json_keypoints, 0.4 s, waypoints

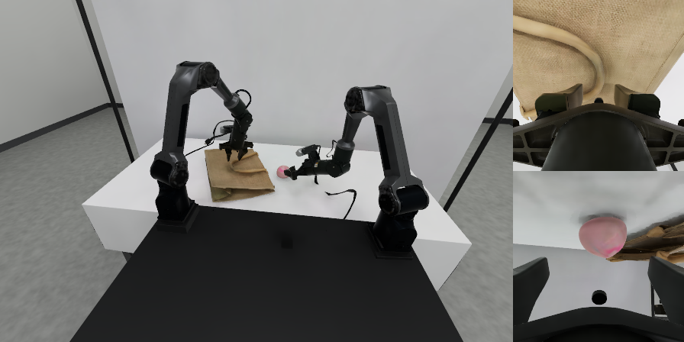R 364 -52 70, 62 64 -46, -71 70 1, 99. L 366 222 100, 22 27 -94, -51 85 12, 43. Camera -482 -23 577, 84 14 -53, 17 -99 0
{"right": {"points": [289.8, -128.0, 125.8, 406.5, -93.4, 69.7, 321.2, -9.9, 70.8]}, "left": {"points": [339.8, 189.6, 212.1, 350.1, 248.6, 103.5, 382.5, 195.0, 95.8]}}

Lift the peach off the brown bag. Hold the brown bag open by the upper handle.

{"right": {"points": [327.9, -76.6, 77.1, 444.5, -41.3, 21.2, 358.8, 41.8, 22.4]}, "left": {"points": [344.6, 204.2, 160.2, 355.0, 263.0, 51.6, 387.0, 210.2, 43.9]}}
